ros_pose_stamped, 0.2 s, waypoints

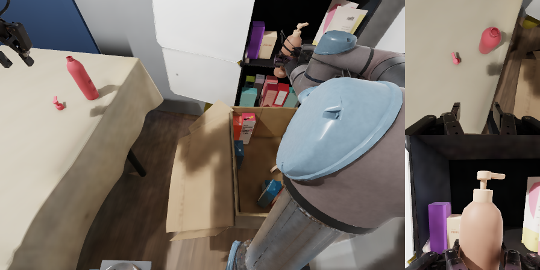R 765 -325 117, 98 -5 -18, -5 -100 0, 56. L 510 498 262, -3 2 -100, 11 -99 -2, 53. Camera 72 -12 559, 57 3 -82, 2 -100 -2
right_pose: {position: {x: 0.7647, y: -0.3255, z: 0.1174}, orientation: {x: 0.769, y: -0.018, z: 0.639, w: 0.016}}
right_gripper: {position: 0.0562}
left_pose: {position: {x: 0.5096, y: 0.4978, z: 0.2616}, orientation: {x: -0.998, y: -0.054, z: 0.015, w: 0.010}}
left_gripper: {position: 0.0528}

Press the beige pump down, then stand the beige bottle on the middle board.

right_pose: {position: {x: 0.7411, y: -0.3938, z: 0.1176}, orientation: {x: 0.764, y: -0.063, z: 0.640, w: 0.050}}
right_gripper: {position: 0.0163}
left_pose: {position: {x: 0.5094, y: 0.4980, z: 0.2617}, orientation: {x: -0.998, y: -0.054, z: 0.016, w: 0.010}}
left_gripper: {position: 0.0522}
